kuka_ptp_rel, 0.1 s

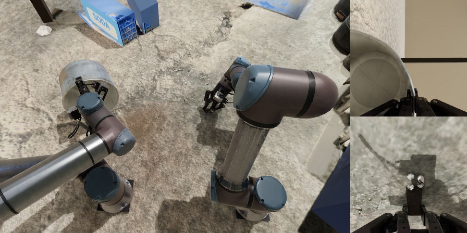R joints 83 -69 112 -110 -67 -138, 463 -118 35, -31 44 -84, -80 -60 -1, 27. L joints 48 -126 141 -10 14 -94, 400 464 305, 83 55 -2, 2 1 100, 4. Camera -154 32 944, 52 2 -85, 5 -100 1

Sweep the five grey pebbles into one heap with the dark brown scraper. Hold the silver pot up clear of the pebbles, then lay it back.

R: PTP_REL {A1 -0.48, A2 0.53, A3 -0.92, A4 2.55, A5 1.21, A6 -1.18}
R: GRIP(0.4)
L: GRIP(0.3)
